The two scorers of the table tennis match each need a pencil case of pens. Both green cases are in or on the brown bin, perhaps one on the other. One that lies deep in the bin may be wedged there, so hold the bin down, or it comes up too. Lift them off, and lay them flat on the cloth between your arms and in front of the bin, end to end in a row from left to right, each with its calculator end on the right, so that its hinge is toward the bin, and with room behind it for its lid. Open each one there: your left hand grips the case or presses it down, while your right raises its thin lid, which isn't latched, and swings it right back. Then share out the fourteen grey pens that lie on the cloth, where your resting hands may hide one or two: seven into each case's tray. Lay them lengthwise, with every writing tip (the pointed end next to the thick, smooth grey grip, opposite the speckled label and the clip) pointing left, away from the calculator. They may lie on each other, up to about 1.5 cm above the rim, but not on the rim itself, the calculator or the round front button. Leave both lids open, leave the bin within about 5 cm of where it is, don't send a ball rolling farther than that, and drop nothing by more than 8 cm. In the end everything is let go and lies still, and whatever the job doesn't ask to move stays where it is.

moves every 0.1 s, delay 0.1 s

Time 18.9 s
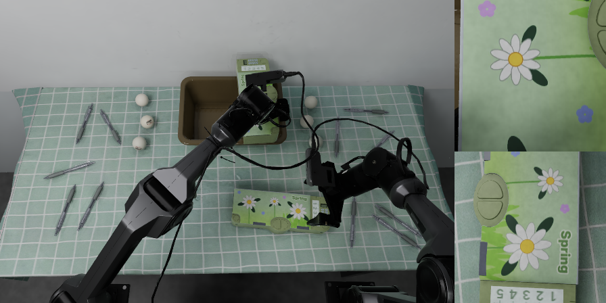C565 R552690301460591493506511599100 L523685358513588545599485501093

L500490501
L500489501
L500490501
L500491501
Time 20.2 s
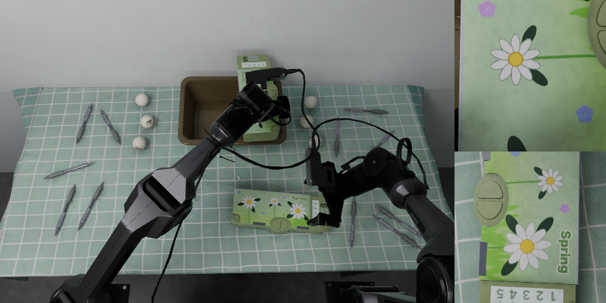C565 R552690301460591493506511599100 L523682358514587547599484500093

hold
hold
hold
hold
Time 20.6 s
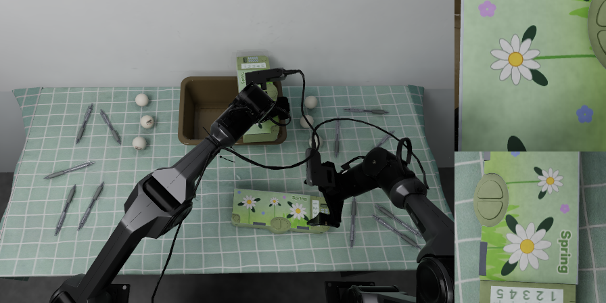C565 R552690301460591493506511599100 L523683358513588546599485501093

hold
L493498492501504499490
L491499490501504499490
L485497484501507499490
L481495478501510498490
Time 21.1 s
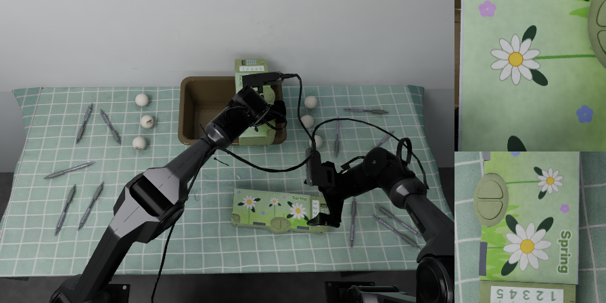C565 R552690301460591493506511599100 L520683355514588546599486497093

L477495473501512498490
L477495471501513498490
L477496471501513498490
L477497471500513498490
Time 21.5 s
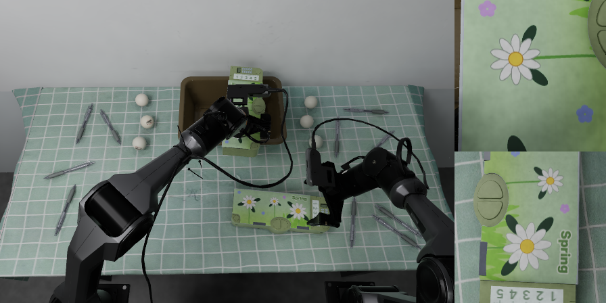C565 R552690301460591493506511599100 L511681346520588544598486484093

L477497471500513498490
L477497471500513498490
L477497470500513498490
L477497470500513498490
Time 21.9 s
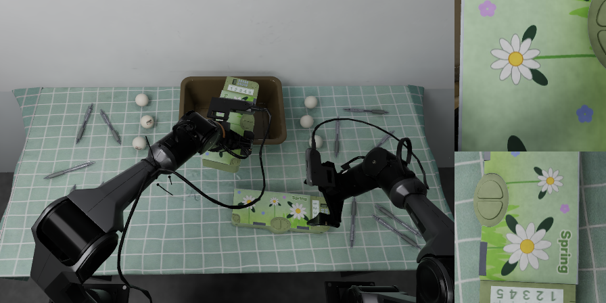C565 R552690301460591493506511599100 L501679335526588540594486469093

L477498470500512498490
L476499471500512498490
L476500471500513498490
L475502472500513499490
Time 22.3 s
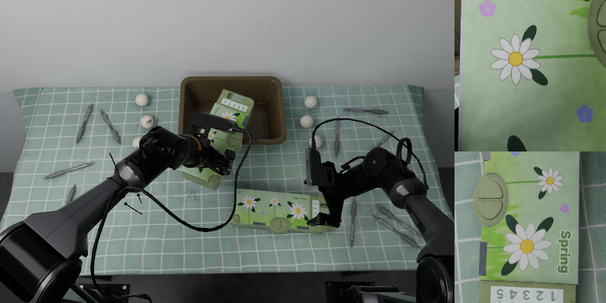C565 R552690301460591493506511599100 L492678325532588535588486455093

L475503472500513499490
L475505472499513498490
L475506472499513498490
L474510472498514499490
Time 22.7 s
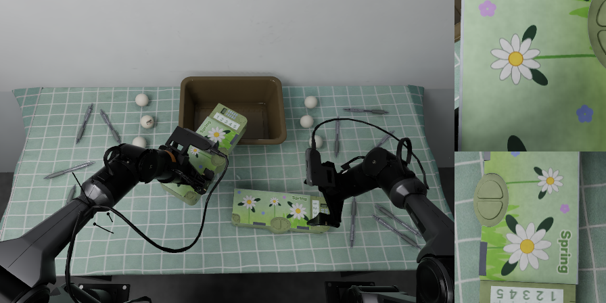C565 R552690301460591493506511599100 L482678315538587531580487442093

L473513471497515499490
L473517473497515499490
L474520474496515499490
L476524478496514498490
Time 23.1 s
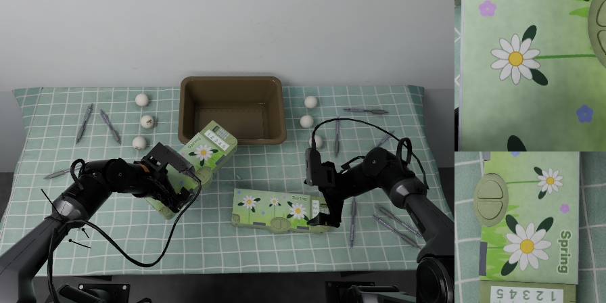C565 R552690301460591493506511599100 L471682307541587526569488429093

L477528482496514498490
L480531486496513498490
L482534489496513497490
L484535490495511497490
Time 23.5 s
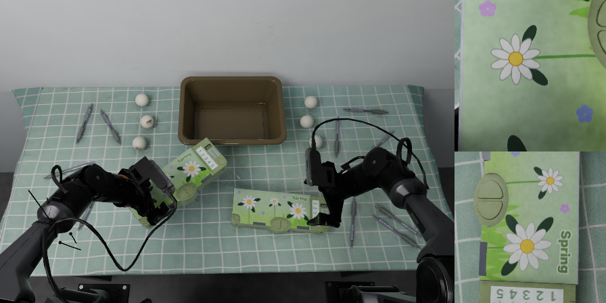C565 R552690301460591493506511599100 L462690304544588520558490419093

L486534491495510497490
L490530493495508497490
L492527494496506497490
L495523494496504496490
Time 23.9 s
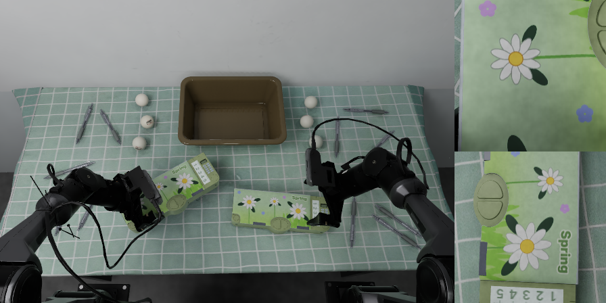C565 R552690301460591493506511599100 L455700302545588514548489413093

L498521494495503496490
L501518494495502496490
L503516493495501496490
L504514493495499496490
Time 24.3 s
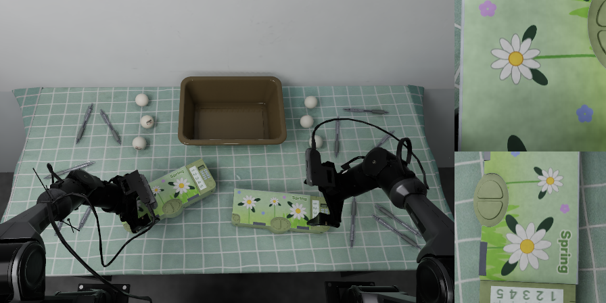C565 R552690301460591493506511599100 L452706302545588512543490410093

L505513492494499496490
L506513492494498496490
L507513492494498496490
L507513492494498495490
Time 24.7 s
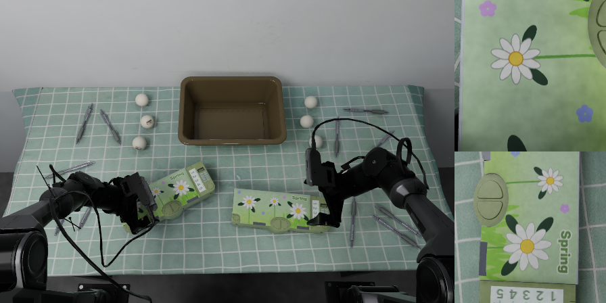C565 R552690301460591493506511599100 L452709302545588512543490410093

L507512492494499495490
L507509492495499495490
L507507492495498496490
L507506491494498496490
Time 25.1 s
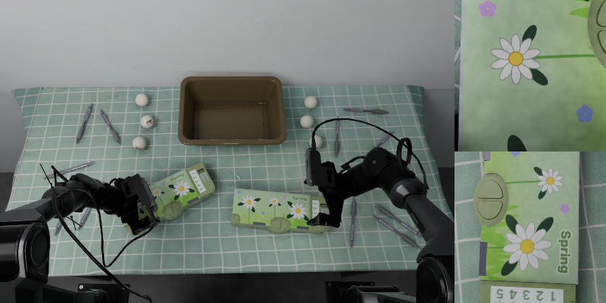C565 R552690301460591493506511599100 L452711303546588512542491410093

L507505491494498496490
L507505491494498496514
L507505491494498496508
L506504492495499497506
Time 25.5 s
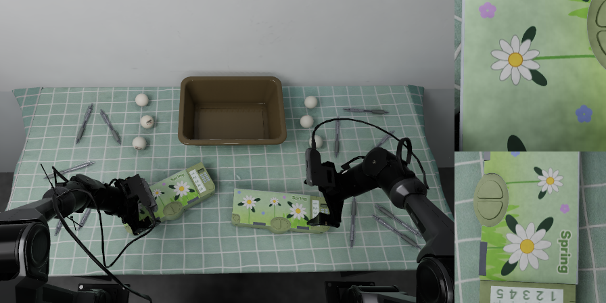C565 R552690301460591493506511599100 L452711302546588512543490410096

L505503493496500498500
L504502494497501498500
L502501496
L502500497
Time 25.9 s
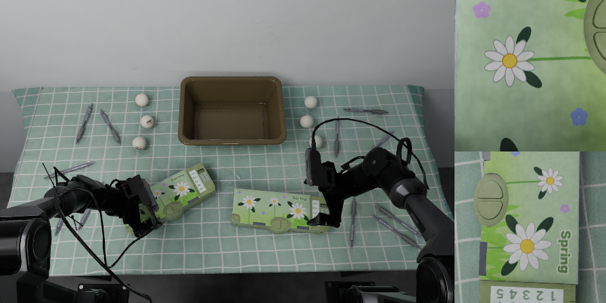C565 R552690301460591493506511599100 L453712301548587510544486411099

L501500498
hold
hold
hold
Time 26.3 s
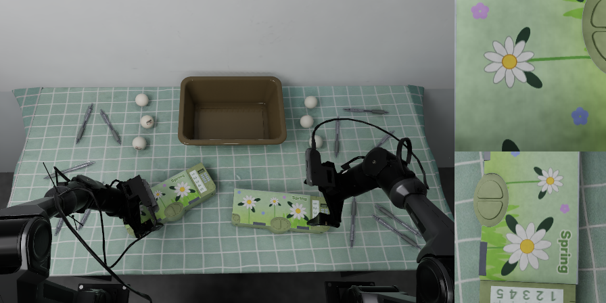C565 R552690301460591493506511599100 L453712301549587509544485411099

R501501500 L500499500501500507500
R502501500 L501499501503500513500
R502501500 L500498504504500518500
R503501500499500499500 L498497507506499520500
R503501500 L498496509506498514500
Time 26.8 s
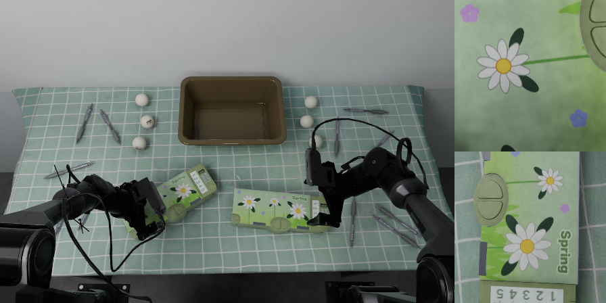C565 R552690301460591493506511599100 L454712299538592507543490410099

R504502500 L498496511506498507500
R503502500 L499495512506499503500
R504502500499500499500 L499495512506499501500
R504502499 L499495512506499501500
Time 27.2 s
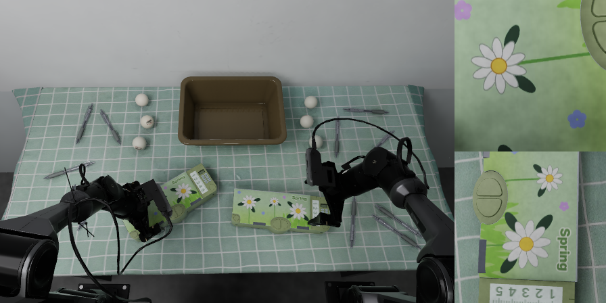C565 R552690301460592493506511599100 L454713298530595508544493411099

R504502500 L499495512506499501500
R504502500499500499500 L500496510505499501471
R504502500 L500497508503500501471
R504502500498500499500 L500487505502502500480
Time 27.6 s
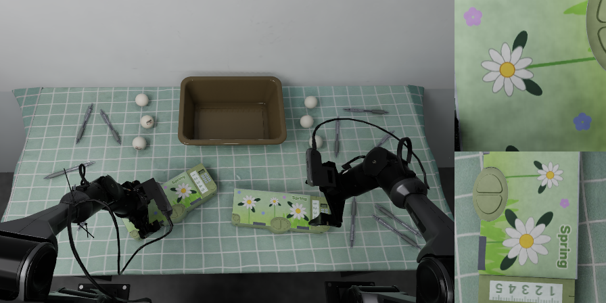C565 R553690301461592493506510599100 L453712300529595511544496410091

R504502500 L501477504501504500480
R504502500 L501480502501504500480
R503503499498501499500 L504488498498511499490
R503503498 L505495496498517499490
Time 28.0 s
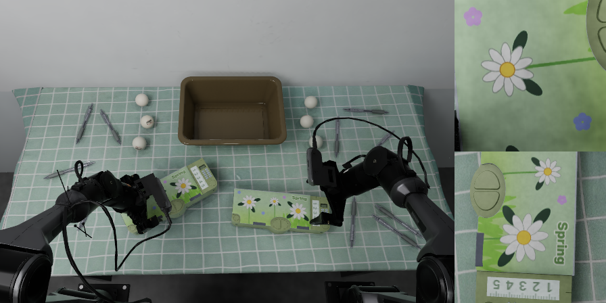C565 R554690301462592493506510599100 L453707302528595513541500409091

R503503498 L507497497498523499490
R503503499498500499500 L507500496498526500490
R503503499 L507501496498526500490
R503502499 L507501495498526500490
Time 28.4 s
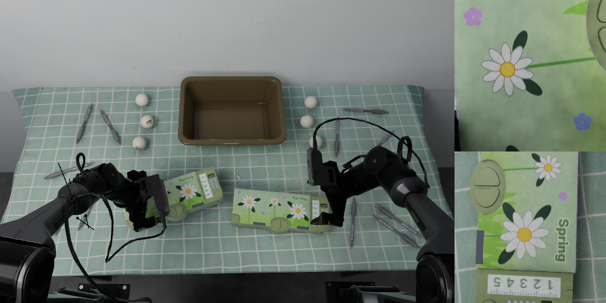C565 R554691301463593492506511599100 L455706303530595506519500402091

R503501499 L507503495497524499490
R503501499499500499500 L506505494497521499490
R503501499 L504507494497514499490
R503501499 L503508494497509499490
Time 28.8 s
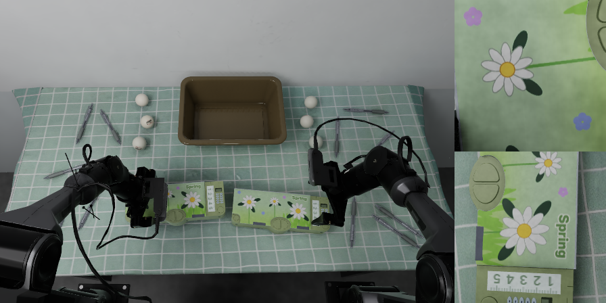C565 R555691301464593492506511599100 L457707303531595499495500400091

R502501499499500499500 L503509494497505499490
R502501499 L503509495498502499490
R502501499 L503509497
R502501500499500499500 L502509497
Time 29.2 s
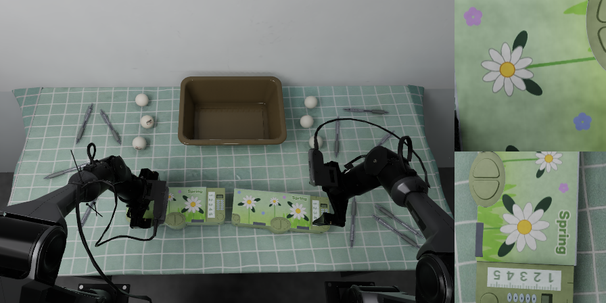C565 R556691301465593492506511599100 L458709303530595496490500401091

R502501500 L502507495
R502501500 L502505494
R502501499499500499500 L502503494
R503501499 L502503494497501499490
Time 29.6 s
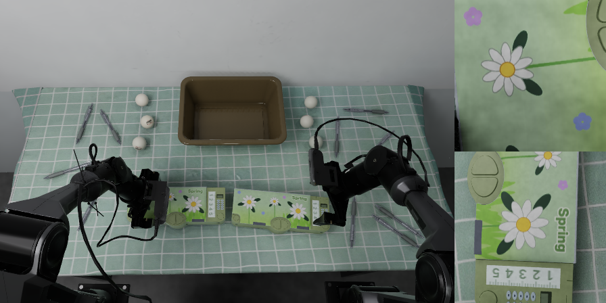C565 R556692301465593491506511599100 L458711303530595497490500401091

R503501499 L501503494497501499514
R502501499499500499500 L501502494497500499510
L501501495498500499507
L500502495
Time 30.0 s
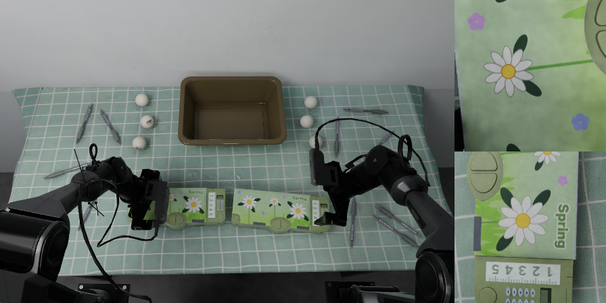C565 R557692301466594491507512599100 L458711303531595497490500401099

L500502495
L500502495
L499501497
L500501498
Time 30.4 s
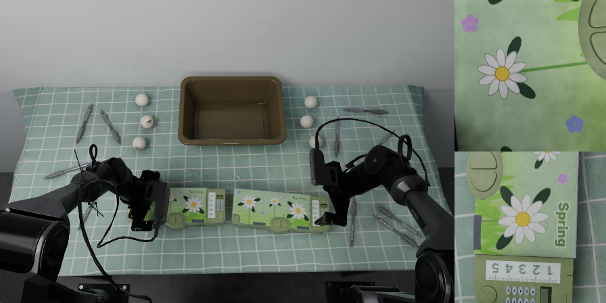C565 R557692301467594491507512599100 L458711302531595496490499401099

hold
hold
R498500500 L498492500
R497501500 L497483502
R496501500 L495472502
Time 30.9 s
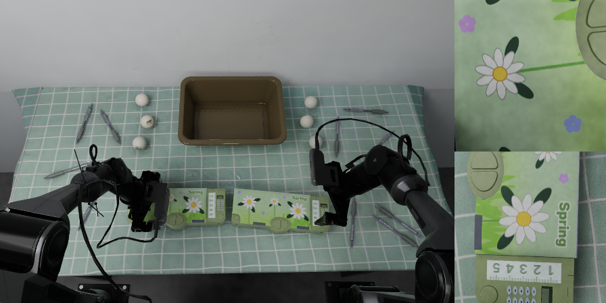C565 R557692301467594491507512599100 L458711301532595494489498401099

R495502500 L494464505
R495502501 L501460504499496501490
R495502501 L509458502498492500490
R496502502 L523470499495486500472
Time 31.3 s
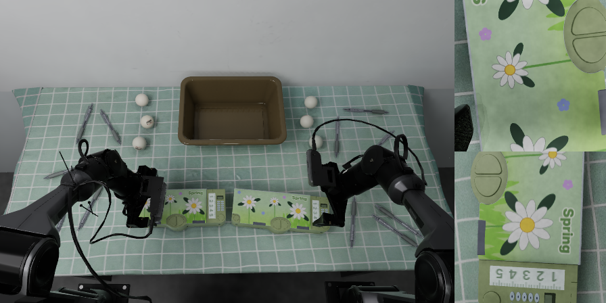C565 R556692301467594489506513599100 L458701301532594492490495401092

R496502503 L534482495493482499476
R497503503 L540491495492480499467
R497503503 L543494496492478499477
R496503503 L545495497492477498467
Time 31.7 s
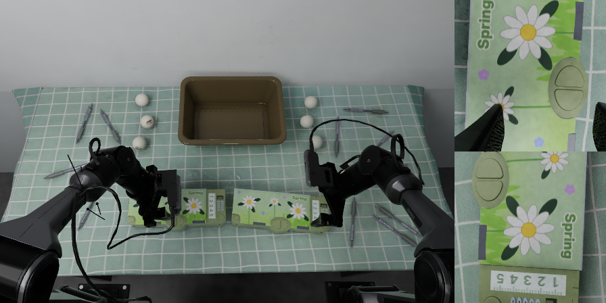C565 R555693301467594489506514599100 L468696298533594489508485401050

R496503503 L546496498493477498477
R496502502 L546496500493476498468
R496502502 L547496501493476498478
R496502502 L544496501493476498493
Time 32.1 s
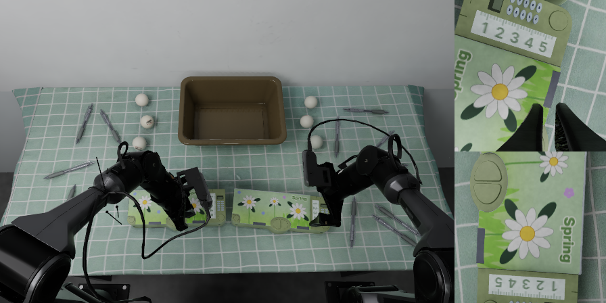C565 R554693301467594489505513599100 L482696294536592485530474408004

R496502502 L542496501493476497500
R496503502 L537496503493475497500
R496503502 L534496504493475497500
R496503502 L529496505492474497500
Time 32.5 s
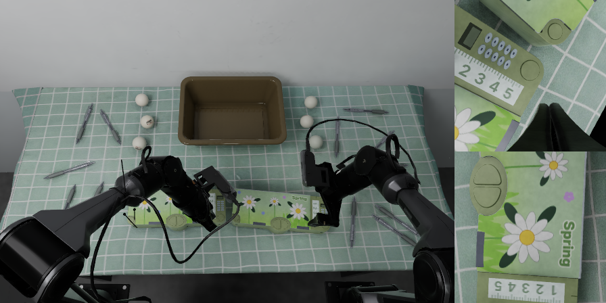C565 R553693301468594489505513599100 L494696291540590484551463422000

R496503502 L525495506492474497500
R496503502 L521495507492474497500
R496503501 L519495507492475497500
R496503501 L516495507493475497500
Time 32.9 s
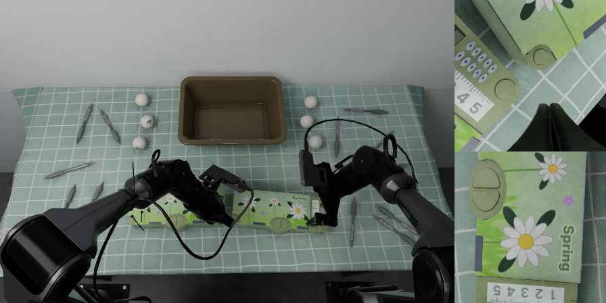C565 R552693301468594489505513599100 L500696289545588484569454444000

R496503501 L515496506493476497500
R496503501 L510497506496483498500
R496503501 L509497506496483498500
R496503501 L510497505495482497500
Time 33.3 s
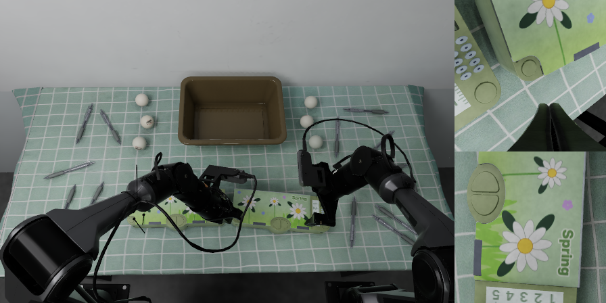C565 R551694301468594489505513599100 L504696289550586487579449465000

R496503501 L511497505493479497500
R496503501 L512496505493477497500
R497502501 L509496506496483498500
R498502500 L505496506499490499500
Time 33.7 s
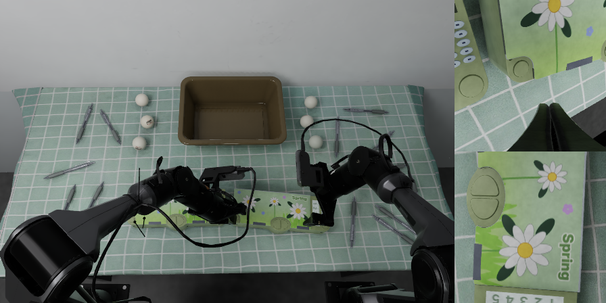C565 R550694301468594489505513599100 L507696288553584489583446487000

R499502501 L503495507502496499500
R499502501 L503495507503498499500
R499502501 L503495506503498499500
R499502500 L503495507504498499500
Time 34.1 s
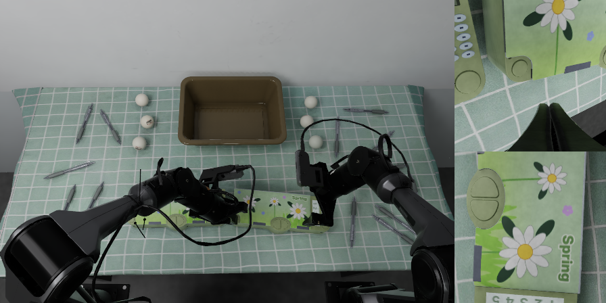C565 R550694301467594490506513599100 L507696288554584489583445492000

L502495506503498499500
L502496505503499499500
L501497503
L501498502
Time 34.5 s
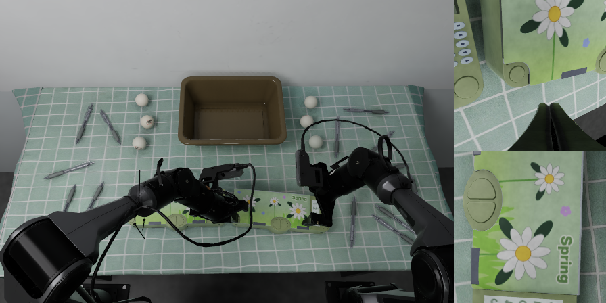C565 R550694302467594491507512599100 L508695289554584492583445492000

hold
hold
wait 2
R500506498499501500500 L501506501
R500513496498502501500 L502513502500501500500
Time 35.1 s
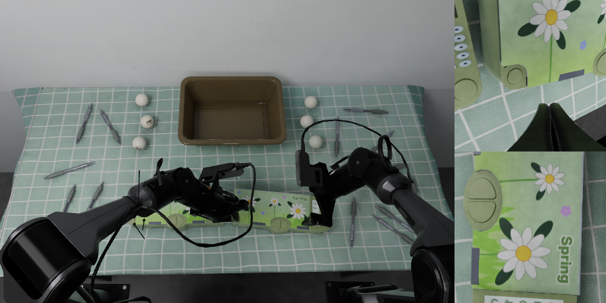C565 R550695301467594490507513599100 L508695290555583493583445492000

R500517496497502501500 L503519502500502500500
R500518498497502501500 L503523501
R500516499 L502523500498502500500
R501515499 L501521499
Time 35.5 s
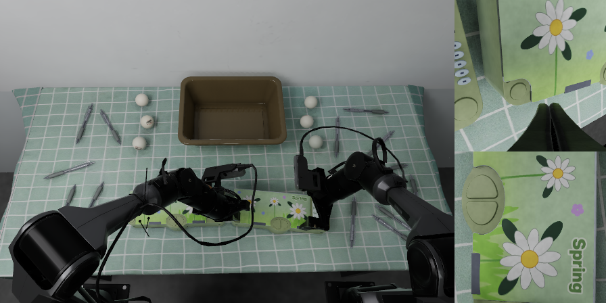C565 R550700300466593488509516598100 L509699291555583493582444489000

R501514498501500501500 L499519498
R501513498 L498517498
R501514498504500500500 L497516498
R501515499505501499500 L497515497
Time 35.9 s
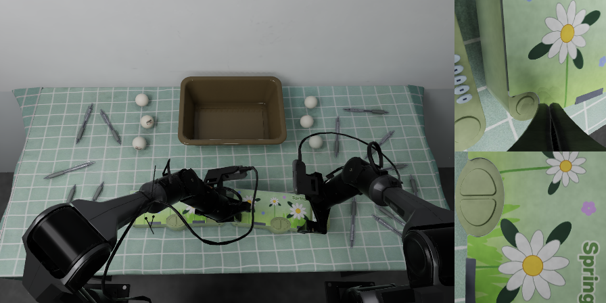C565 R549705299465593488509516598100 L510703292556583492582444488000

R501516500505500499500 L496512497
R500517501505500499500 L496510497
R500511504504499500500 L497508497
R500506507 L497507497
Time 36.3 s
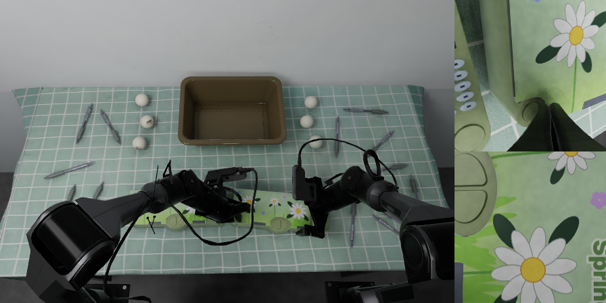C565 R550710298466594493510511599100 L510705292556583492582444488000

R500501507 L496507497
R501500508 L496507497
R501498509 L497506498
R501496508 L498503499
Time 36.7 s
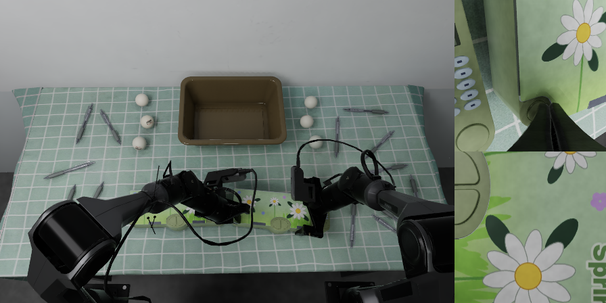C565 R549711299466594494509510599100 L510706291555583492582444489000

R501493506 L498503499
R502491505 L498503498
R502488505 L498503499
R503485506 L499503499
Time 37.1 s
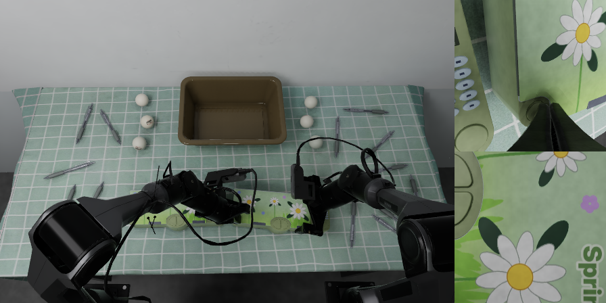C565 R549710300465594494509510599100 L510706291556583492582444489000

R503482506 L499503499
R503481507 L498503499
R503479508503500499500 L498502499
R504478510505501499500 L499502499
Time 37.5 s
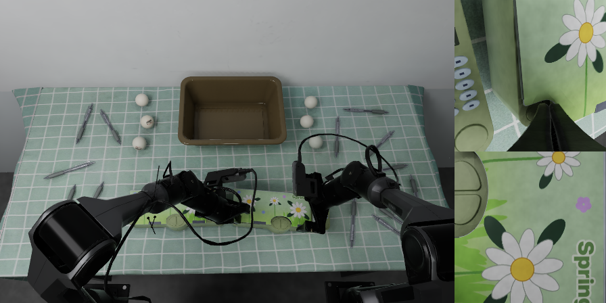C565 R550706301465594493508510599100 L510706291556583492582444489000

R504474512512501498500 L499502499
R504471514518500498500 L499502499
R504469516521500497500 L499502499
R504469517522500497500 L499502499
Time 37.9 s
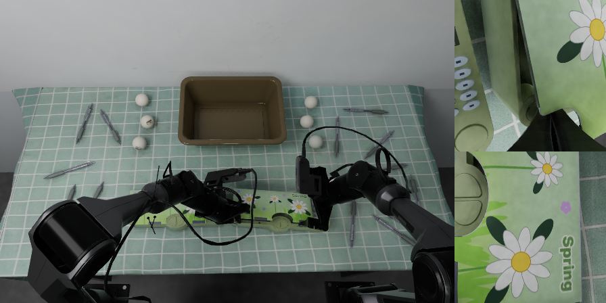C565 R550698303466594504509499600100 L510706291556583492582444489000

R504473515519500497487 L499502499
R504477513516501497486 L499502499
R504482513510501498477 L499502499
R504484513506501498483 L499502499
